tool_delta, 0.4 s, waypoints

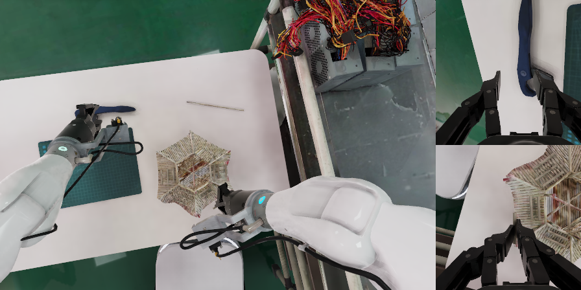R 53 672 -105, -25 96 -12, -48 -1 88, 4. L -296 763 143, -9 86 50, 1 50 -87, 41. Camera 865, 7 100 7, 100 -7 0

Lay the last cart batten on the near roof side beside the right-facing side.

R503508530500501493498 L502501522506500496501
